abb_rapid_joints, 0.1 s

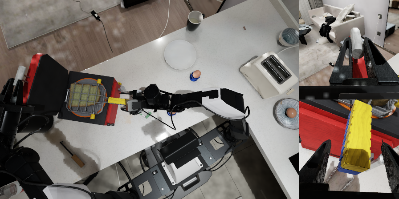R joints 51 113 -83 -21 -2 -32, 399 91 216, 56 74 -37, 83 -48 29, 65. L joints 16 104 -119 -16 -53 -5, 543 314 466, 77 -63 7, -62 -77 -11, 16. Camera 246 45 865, 15 -9 -98, -50 -86 0
T_ROB_R: MoveAbsJ [51.2,112.8,-82.8,-20.9,-2.2,-32.1], vmax, fine, tool0;
T_ROB_R: g_MoveTo 65.2;
T_ROB_L: MoveAbsJ [15.9,104.3,-119.2,-15.6,-52.9,-4.8], vmax, fine, tool0;
T_ROB_L: g_MoveTo 16.1;

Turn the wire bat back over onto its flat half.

T_ROB_R: MoveAbsJ [52.5,116.0,-101.2,3.1,-5.3,-19.3], vmax, fine, tool0;
T_ROB_R: g_MoveTo 65.4;
T_ROB_L: MoveAbsJ [15.5,104.8,-119.2,-15.2,-52.6,-4.8], vmax, fine, tool0;
T_ROB_L: g_MoveTo 2.0;
